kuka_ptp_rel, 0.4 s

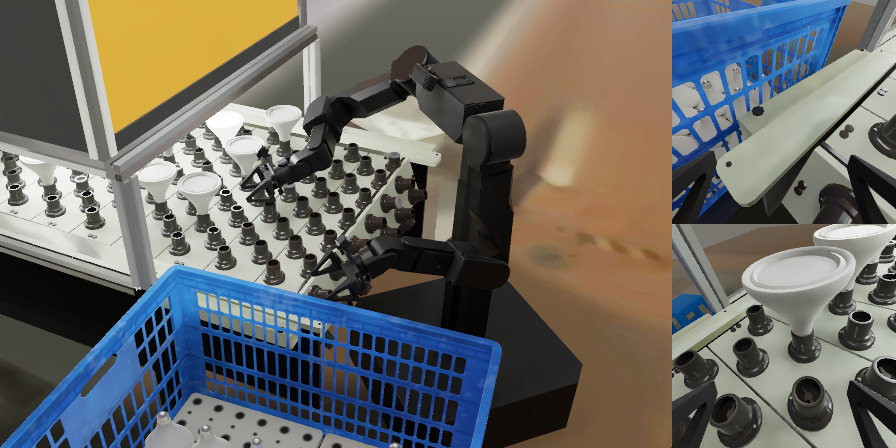R joints -44 39 70 -110 -76 -68 0, 521 -198 105, 94 -2 -34, -8 -98 -16, 99. L joints -1 -4 3 113 5 0 -43, 449 228 74, 94 0 -35, 0 -100 2, 99. Camera 880 1477 1156, -29 -77 -56, -94 35 0

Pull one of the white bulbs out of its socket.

R: PTP_REL {A1 -7.73, A2 0.73, A3 12.56, A4 7.86, A5 -9.90, A6 6.54, A7 -18.90}
